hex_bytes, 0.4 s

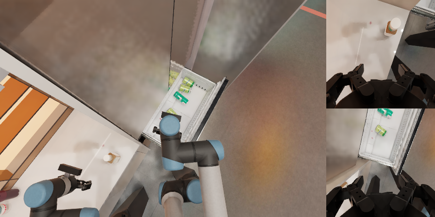R 16 856 123, -2 100 3, 97 3 -23, 85. L -416 875 -104, 1 100 3, 97 0 -26, 85. Camera 1432, 0 95 30, 100 0 0

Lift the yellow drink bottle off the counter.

8008008008008008000069AB7D4A0F7639E2821004
